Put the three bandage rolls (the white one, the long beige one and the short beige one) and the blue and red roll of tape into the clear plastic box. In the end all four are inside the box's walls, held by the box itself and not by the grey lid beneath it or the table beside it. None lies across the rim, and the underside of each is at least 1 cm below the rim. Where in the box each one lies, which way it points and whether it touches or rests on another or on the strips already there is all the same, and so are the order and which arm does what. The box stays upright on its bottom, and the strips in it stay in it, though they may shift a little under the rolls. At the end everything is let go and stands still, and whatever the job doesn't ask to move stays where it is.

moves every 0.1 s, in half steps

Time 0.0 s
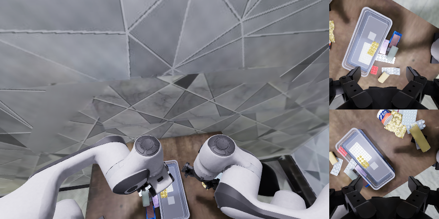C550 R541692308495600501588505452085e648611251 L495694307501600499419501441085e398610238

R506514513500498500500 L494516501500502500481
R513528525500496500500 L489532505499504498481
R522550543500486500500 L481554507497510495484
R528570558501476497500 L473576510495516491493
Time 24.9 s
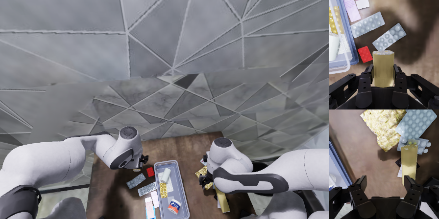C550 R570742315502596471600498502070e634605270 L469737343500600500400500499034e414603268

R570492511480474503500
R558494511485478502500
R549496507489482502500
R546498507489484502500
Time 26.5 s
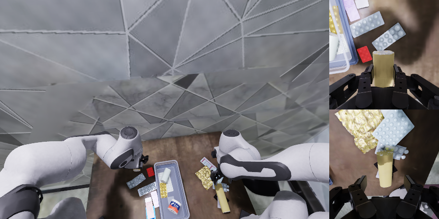C550 R586743320506593463599499515070e635605271 L469737343499600500400499499034e414603268

R507494493495494503500
R504496495
R500496496
R495496496
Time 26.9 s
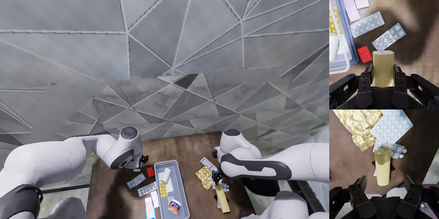C550 R587742320507592462599500517070e635605271 L469737343499600500400499499034e414603268

R493498497
R493498497
R496498498
hold
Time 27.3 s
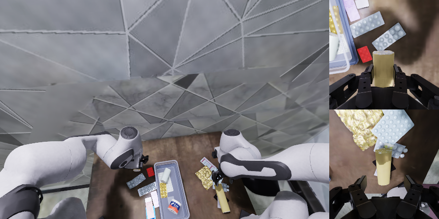C550 R587742320507592461599500517070e635605271 L469737343499600500400499499034e415603268

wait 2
R499518491 L517500490499504498490
R501538483 L537500480499506498490
R503564470 L561500465502518499490
R506588464 L579500454502526499490
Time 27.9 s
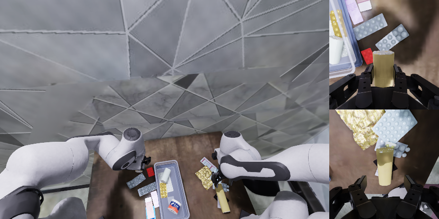C550 R586745318505592461599502516070e633605272 L474737341499600500400499504034e415603268

R509592464 L578502452502528499490
R509588469 L579504449501532497490
R507578477 L579506449501534497490
R506568482 L575508454501534497490
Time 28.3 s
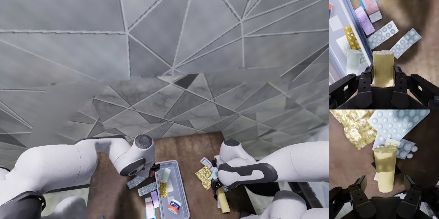C550 R587755312504592460599502516070e626604277 L486736334499600502402499520034e418603269

R507556489504498495500 L578508455501536497490
R506546491504498495500 L582510457501540497490
R507538493504498495500 L578508462501538497490
R505530497 L581508464501540497490
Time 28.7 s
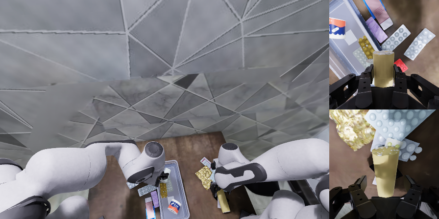C550 R587760311505591460599501516070e619604281 L497736326500600502407500537034e421603270

R504524500 L584508465503540498490
R506520501 L582506469503538498490
R504516502 L582522469503540498490
R504514502 L582536469502542499490
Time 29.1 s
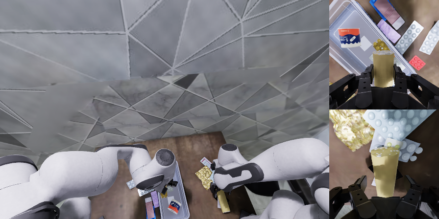C550 R587761310506591460599501516070e617604282 L509736319502600502415500553034e428603270

R504514502 L571544475502538499490
R503514501 L551566488502530499490
R504510500 L533586501502522499490
R503506498 L518590510503514501490
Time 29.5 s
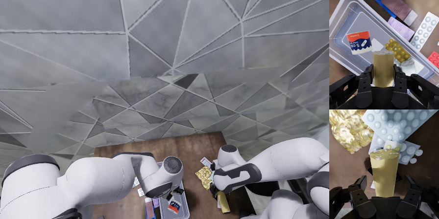C550 R588762311507592461599500517070e615604283 L516743314503600501423502564034e439603270

R502504499500500500460 L508592516506510501490
R500500500501500502460 L506586517506508501490
R498500501501500502460 L508570516504506500490
R498500501501500502460 L508556516504504500490
